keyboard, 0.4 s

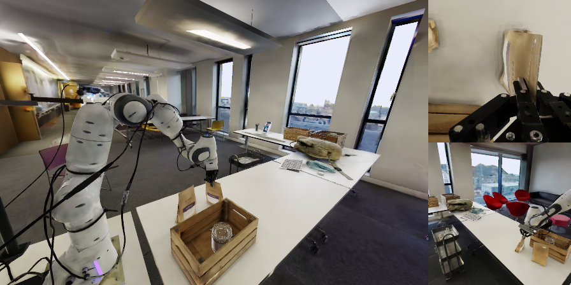R 4 525 891, 10 98 16, 58 -19 80, 7. Camera 684, 1 26 96, 100 -3 0

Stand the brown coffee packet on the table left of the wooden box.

> a1 x7
